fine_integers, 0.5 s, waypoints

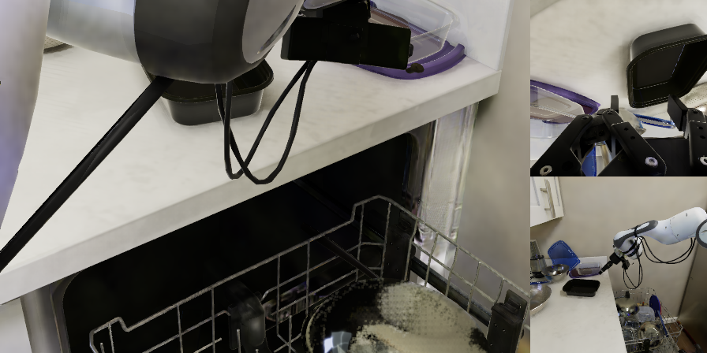R 686 415 122, 19 67 -72, -86 46 20, 56. Camera 52 -270 568, 54 61 -57, 75 -66 0
68640,41496,12242,-12045,22027,7235,5607

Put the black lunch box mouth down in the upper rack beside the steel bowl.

70528,47820,4404,-12649,21383,7852,5705
